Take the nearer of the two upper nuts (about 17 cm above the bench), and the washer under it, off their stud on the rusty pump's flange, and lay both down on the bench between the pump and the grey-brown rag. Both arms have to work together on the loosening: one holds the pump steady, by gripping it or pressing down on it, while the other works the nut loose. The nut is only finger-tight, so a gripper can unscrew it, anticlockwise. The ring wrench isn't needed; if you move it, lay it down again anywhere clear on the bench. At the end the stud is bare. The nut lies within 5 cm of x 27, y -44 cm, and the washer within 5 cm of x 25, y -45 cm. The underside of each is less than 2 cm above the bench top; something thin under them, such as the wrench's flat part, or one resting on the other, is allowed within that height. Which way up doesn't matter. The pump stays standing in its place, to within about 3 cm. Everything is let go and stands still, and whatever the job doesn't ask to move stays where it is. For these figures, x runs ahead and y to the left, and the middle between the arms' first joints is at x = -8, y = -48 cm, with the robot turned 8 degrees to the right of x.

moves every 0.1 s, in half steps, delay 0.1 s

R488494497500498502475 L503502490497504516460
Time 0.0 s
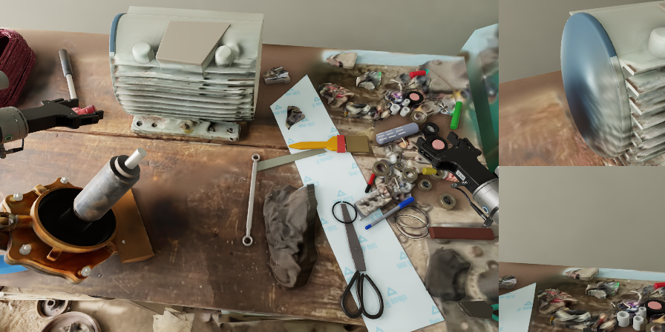C560 R596633345481530594598500519064e586618221 L412629363538558572588501453063e403594258

R474490494500496504475 L503504482493506532460
R459486489500492506483 L502504476491508539467
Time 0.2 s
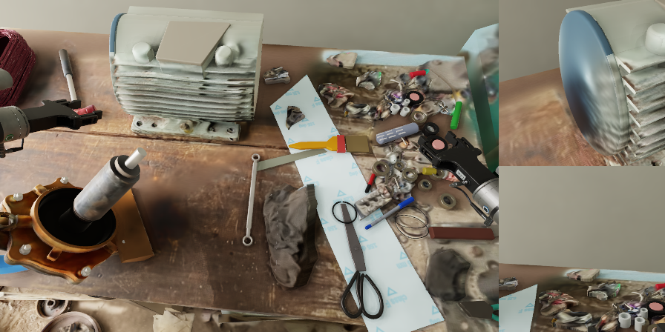C560 R594631345480529594598502520041e586618221 L413628361533563570587509451033e403594257

R449486484500490506500 L498502474491508539486
R441480481501488508500e506498478 L498496472491510537495
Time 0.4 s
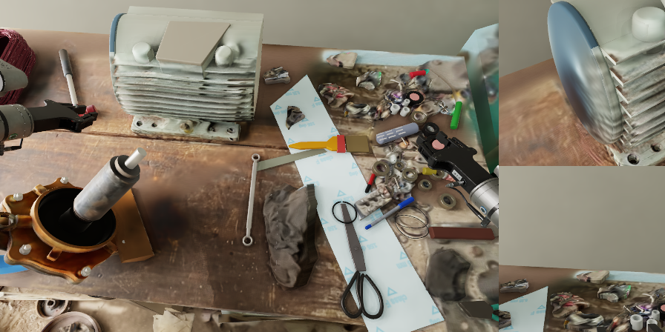C560 R589629343476529593597504524039e585618220 L413629359526570567583519448020e402593257

R433478481501488510500e508498477 L498494470489512537500
R463484487500494506500 L497496482492508523500
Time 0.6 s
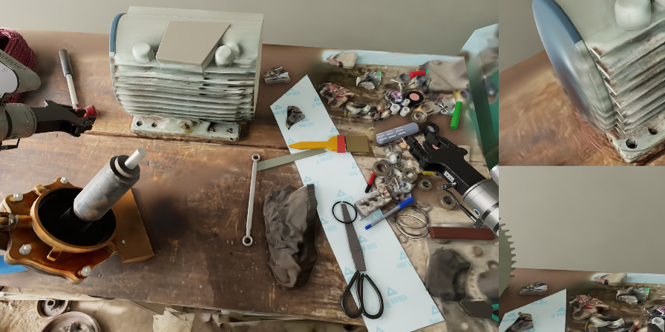C560 R582627341471528592596508528039e586618218 L413629355519576563578527444019e401592257

R463484487500494504500 L501490484492508521500
R447482482500490506500 L498488474488510529500
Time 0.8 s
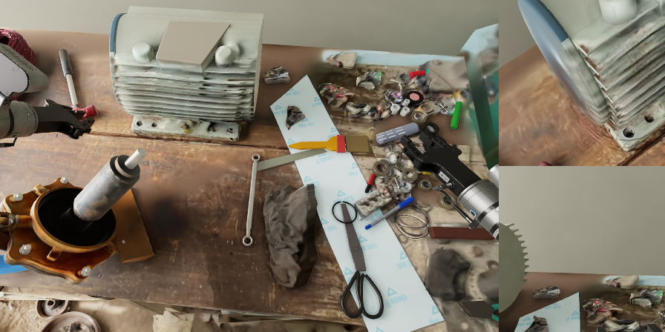C560 R579625340469527591595509529039e586618217 L413628354515578560575530441019e401590259

R455490486500490506500 L501486484494508522500
R457490484499490508500e513494487 L497486484492508521500
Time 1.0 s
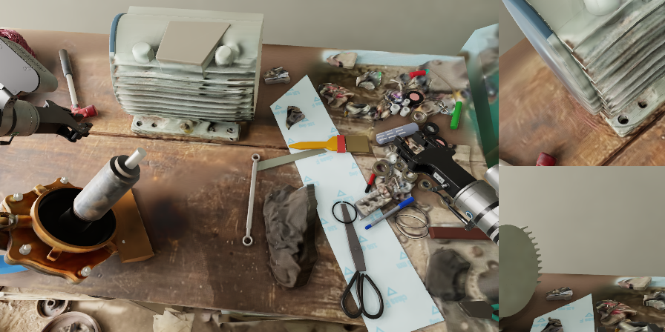C560 R574624339465526590594511533039e586618216 L414626352511581558570535438019e400587260

R443484481499488510500e513494483 L496488472486510529500
R461486487500492506500 L501484482492508521500
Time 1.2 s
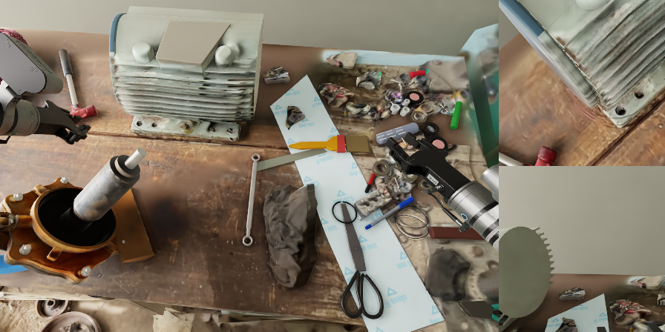C560 R568622337460525588592515537039e587618215 L413626349505585553564538434019e400585262

R461486487500492506500 L502482480490510521500
R445484480499488508500 L496482470484512527500
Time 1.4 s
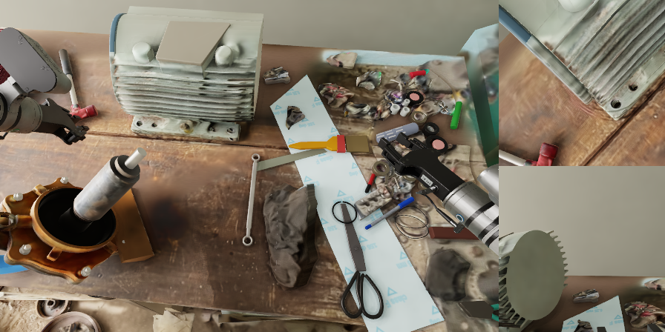C560 R565621336458525587591517539039e587618215 L413625346500587550560540431019e400582264

R455490484500490506500 L501480484490510519500
R455490484499492508500e509496491 L500482480490510519500
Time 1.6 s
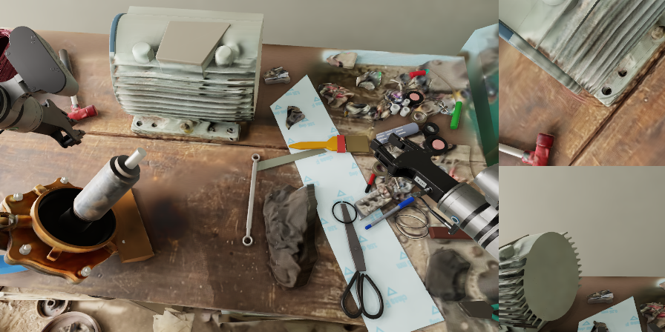C560 R559619334454523586588519543039e587618214 L414622345496588547554541427019e400579266

R441486479499488510500e511494489 L499480468484512527500
R459488485500490506500 L502482480490510519500
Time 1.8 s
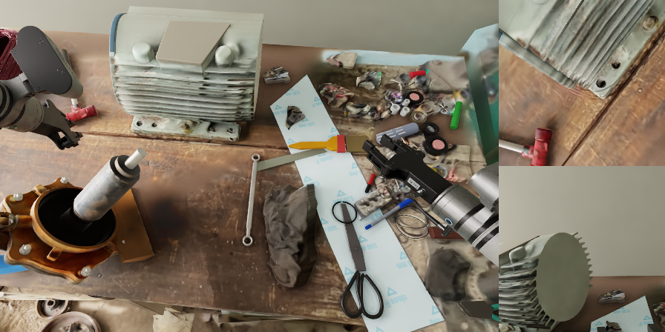C560 R553618332449522583586522546039e587618213 L413621341490590541548541422019e401576268

R463490487500492506500 L502480480488510519500
R443486479499486510500 L499478466482514525500
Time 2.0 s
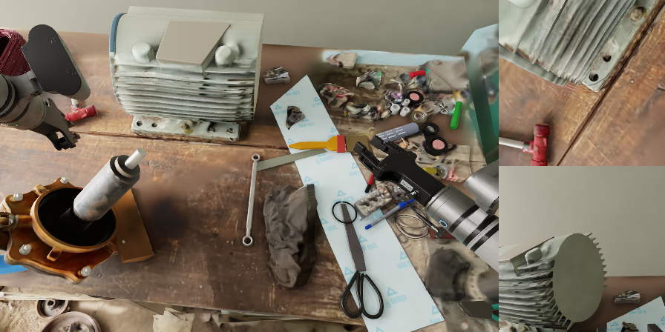C560 R551617331448521582585523548039e587618213 L413620339485591538543541419019e403573271

R453490484499488508500 L504480478489510517500
R455490484499490508500e510496499 L502482476487510517500e505456514
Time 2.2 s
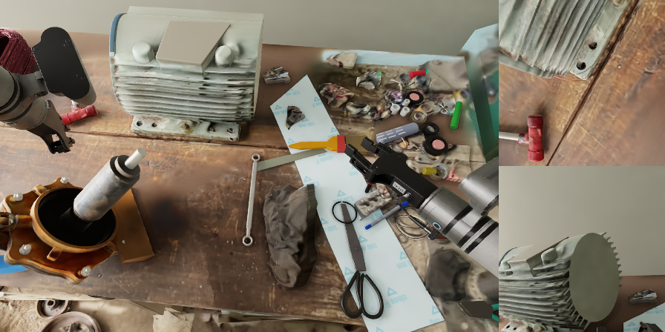C560 R545616329443520580581527552039e587618213 L414618336481592535536540416019e404570273

R440486479499486510500e510496501 L501478464480514522500e510442519
R457490484500490506500 L502478478487510515500
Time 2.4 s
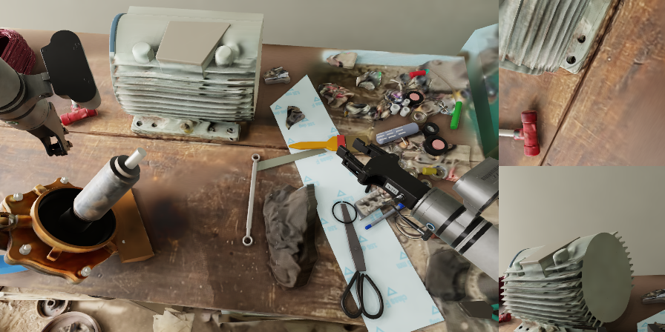C560 R539615327438518577578530555039e588617213 L414616333475592529529536411019e405566274

R459492487497490508500 L502480476485510515500
R440488479497484510500 L501480462478514520500
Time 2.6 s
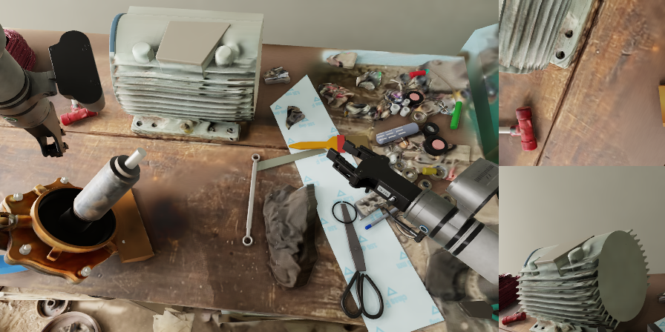C560 R536614326436517575576532557039e588617214 L413615330471592525525533409019e406562276

R453492484499488508500 L506482474485510515500e511454511
R453492484499488508500 L506482474483510515500e513448509
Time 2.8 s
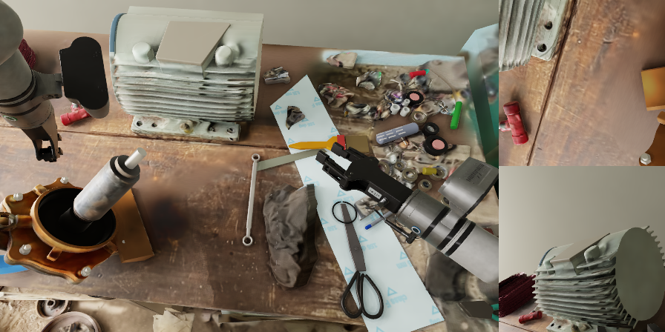C560 R530613324432515572572534561039e587618214 L414613327467592520519528406019e408558278

R441492481497484512500e509496513 L503476466478514518500
R453492484497486510500e515494509 L506482476485510513500
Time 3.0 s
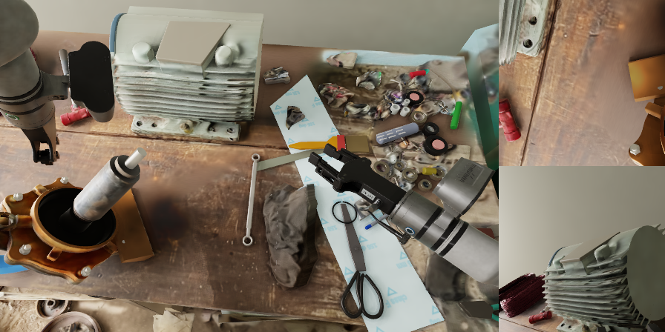C560 R524612322427513567567537565039e588618215 L414611324461591515513522403019e410554279

R459494487497488508500 L506486472483508513500
R443492481497484510500 L507484462474512518500e533462515
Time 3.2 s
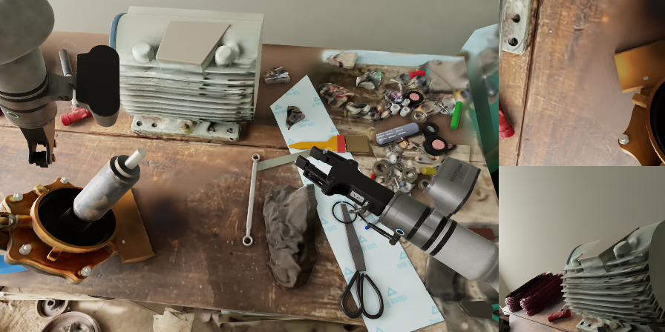C560 R522612321425512565564539566039e588617217 L414610321458590511510517402019e413552280

R453494484497486508500 L508488475483510511500e522458506
R455494486497486510500 L508484477483510511500
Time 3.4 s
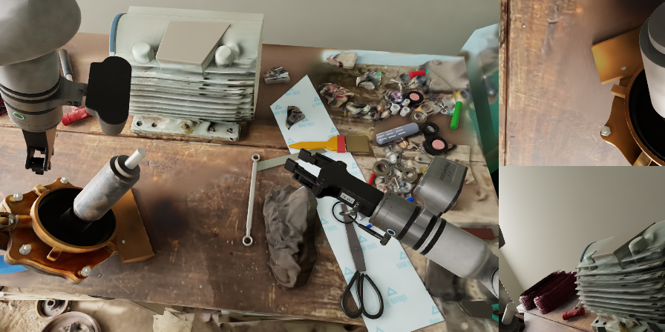C560 R516611319421510560559542569039e587618218 L415608318454589506505510401019e415549281

R443494483497480512500e504496526 L507482462473512516500
R430492476495476514500e503494536 L516482455466516517500
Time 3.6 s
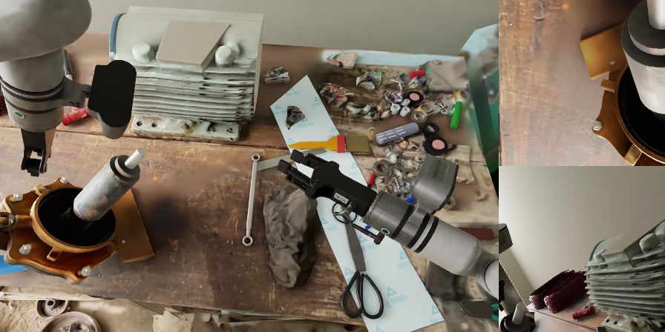C560 R510611318417508555552545573039e587617221 L415607314449586500501500400019e418546283

R437492483495478514500 L516482455469514516500
R441494485495478512500 L518482455467514515500
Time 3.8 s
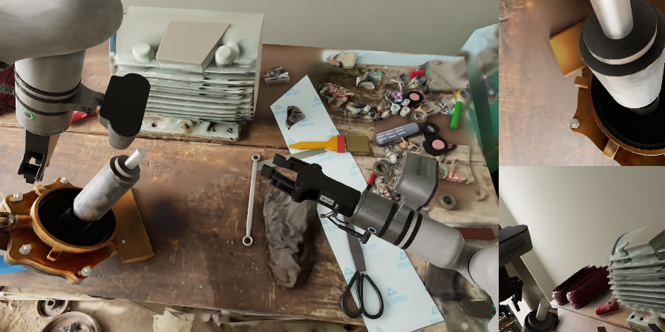C560 R505610316413505549545548575039e587617225 L417605309444583493496489401019e423543284

R437494483493476513500 L518484455465514515500
R441494485495476514500 L520486455465512513500
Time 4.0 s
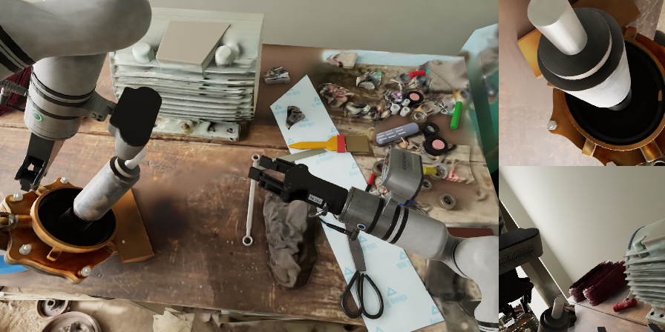C560 R499610315409502542537552577039e585617229 L418604305439578485492475403019e428540285

R445492487495476512500e492488553 L522486458467512511500
R466492493497486508500e505486537 L514490475481508507500
